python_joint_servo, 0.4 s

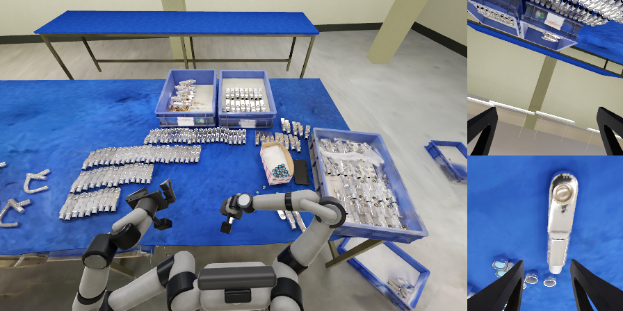R joints 40 154 96 -139 35 10 -70, 324 -12 85, 14 -10 -98, 34 94 -5, 42. L joints 32 78 126 -132 22 -46 -85, 281 254 428, 93 1 -38, -14 94 -32, 89. Camera -69 18 1013, 63 -3 -77, -4 -100 2
right.servo_j([0.704, 2.689, 1.684, -2.419, 0.614, 0.182, -1.216])
right.gripper.move(0.042)
left.servo_j([0.555, 1.357, 2.196, -2.308, 0.378, -0.795, -1.481])
left.gripper.move(0.089)

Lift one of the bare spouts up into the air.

right.servo_j([0.727, 2.723, 1.721, -2.423, 0.624, 0.232, -1.186])
right.gripper.move(0.044)
